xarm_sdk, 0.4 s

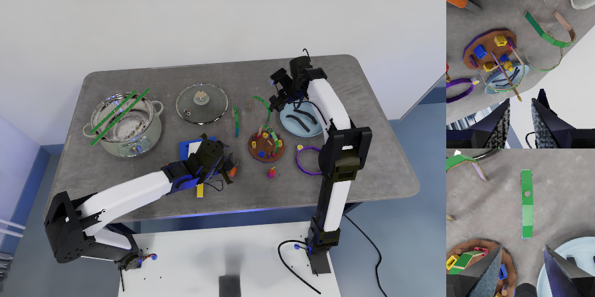R 486 -226 156, 38 30 -88, 61 -79 0, 38. L 275 -33 195, 65 -50 -58, 76 41 50, 20. Camera -118 -3 891, 50 -2 -87, -7 -100 -2
right.set_servo_cartesian([485.7, -226.3, 156.3, -179.9, -28.6, 37.8])
right.set_gripper_position(365)
left.set_servo_cartesian([275.0, -33.2, 195.1, 139.3, 40.4, 89.2])
left.set_gripper_position(192)

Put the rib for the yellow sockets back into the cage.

right.set_servo_cartesian([497.1, -223.4, 141.9, -180.1, -29.3, 38.7])
left.set_gripper_position(190)
